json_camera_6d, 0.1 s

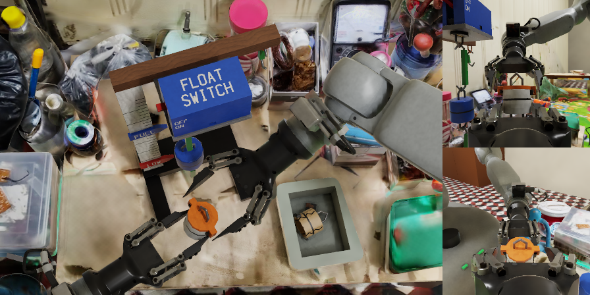R -29 102 906, -75 63 21, -57 -77 28, 79. L -33 118 929, 82 -53 20, 57 77 -29, 46. Camera 1148, 0 -36 -93
{"right": {"position": [-0.029, 0.102, 0.906], "rotation": [-0.338, -0.094, -0.936, -0.567, -0.774, 0.282], "gripper": 0.079}, "left": {"position": [-0.033, 0.118, 0.929], "rotation": [0.003, -0.351, -0.936, 0.566, 0.772, -0.288], "gripper": 0.046}}

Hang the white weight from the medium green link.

{"right": {"position": [-0.029, 0.105, 0.907], "rotation": [-0.340, -0.092, -0.936, -0.570, -0.771, 0.283], "gripper": 0.080}, "left": {"position": [-0.033, 0.117, 0.929], "rotation": [0.003, -0.352, -0.936, 0.565, 0.773, -0.289], "gripper": 0.001}}
